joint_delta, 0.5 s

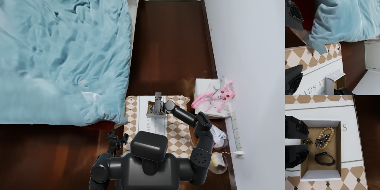R joints -57 -27 76 -84 -132 27 -72, 451 -55 100, 17 4 -99, -10 -99 -5, 14. L joints 58 13 4 -143 9 25 -1, 265 225 147, 81 -12 -58, -15 -99 0, 82. Camera 5 27 1445, 41 2 -91, 2 -100 -1

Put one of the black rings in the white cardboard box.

R490546522623516545571497 L500500500500500500500501
